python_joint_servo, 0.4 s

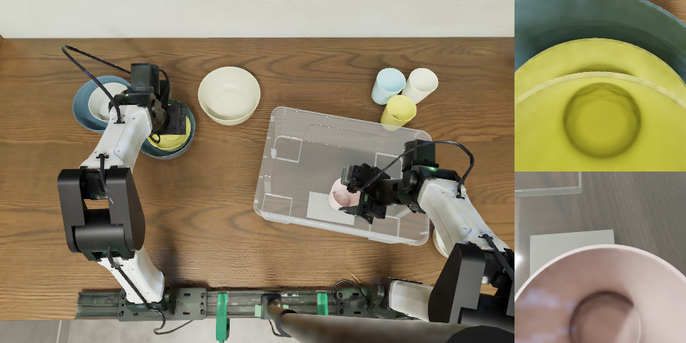R joints -9 84 43 -44 -40 -85, 249 -183 82, 16 62 -77, 97 -25 0, 77. L joints 1 110 79 -38 1 0, 435 266 81, 35 1 -94, 3 -100 0, 75. Camera 25 40 904, 32 -1 -95, 0 -100 1
right.servo_j([-0.160, 1.468, 0.753, -0.773, -0.694, -1.480])
right.gripper.move(0.077)
left.servo_j([0.018, 1.919, 1.378, -0.660, 0.010, 0.004])
left.gripper.move(0.075)

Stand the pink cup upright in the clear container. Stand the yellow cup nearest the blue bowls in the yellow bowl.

right.servo_j([-0.158, 1.484, 0.734, -0.743, -0.687, -1.470])
right.gripper.move(0.093)
left.servo_j([0.018, 1.932, 1.350, -0.644, 0.010, 0.005])
left.gripper.move(0.093)
